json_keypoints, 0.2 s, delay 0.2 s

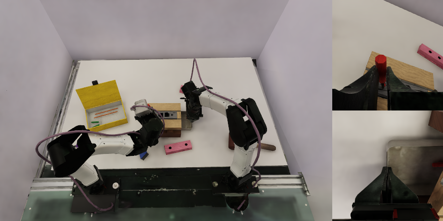R 320 -138 36, 26 1 -97, 2 100 1, 2. L 309 69 159, 98 15 -11, 17 -93 32, 13. Camera -177 -4 944, 52 0 -85, -1 -100 0
{"right": {"points": [289.5, -139.2, 151.7, 320.2, -149.4, 35.6, 320.7, -127.5, 35.9]}, "left": {"points": [191.0, 51.4, 171.8, 311.9, 53.4, 164.4, 306.1, 84.6, 153.6]}}

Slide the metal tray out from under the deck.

{"right": {"points": [289.8, -139.6, 151.7, 320.5, -148.8, 35.6, 321.0, -128.8, 35.9]}, "left": {"points": [194.1, 48.8, 178.8, 313.7, 59.7, 170.2, 309.9, 78.3, 163.9]}}
